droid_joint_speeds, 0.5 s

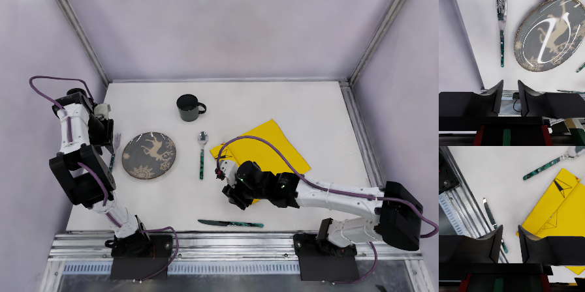R joints 64 74 45 -17 -1 1, 142 -3 106, 28 63 -72, 90 -44 -4, 37. L joints 24 102 92 -71 3 19, 301 443 142, 15 1 -99, 8 -100 1, 36. Camera -169 26 956, 51 2 -86, 0 -100 -2

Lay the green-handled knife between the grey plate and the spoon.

[0.15, -0.28, -0.27, -0.01, -0.13, -0.22, 0.59, 0.00, 0.00, 0.00, 0.00, 0.00, 0.00, 0.59]
